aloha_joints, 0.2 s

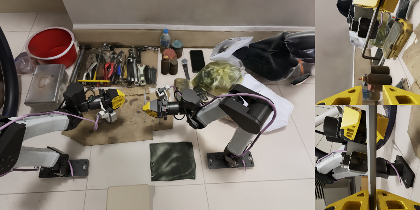R joints 46 99 27 72 -43 89, 190 0 178, 2 100 0, 3 0 -100, 6. L joints -28 77 23 41 46 85, 244 98 185, 26 -95 -15, -26 8 -96, 19. Camera -180 -24 863, 49 -3 -87, -5 -100 1
[-0.481, 1.337, 0.403, 0.721, 0.808, 1.490, 0.20, 0.807, 1.727, 0.479, 1.251, -0.746, 1.546, 0.06]

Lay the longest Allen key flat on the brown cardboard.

[-0.433, 1.202, 0.518, 0.045, 0.574, 1.305, 0.22, 0.830, 1.640, 0.548, 0.833, -0.626, 1.466, 0.02]
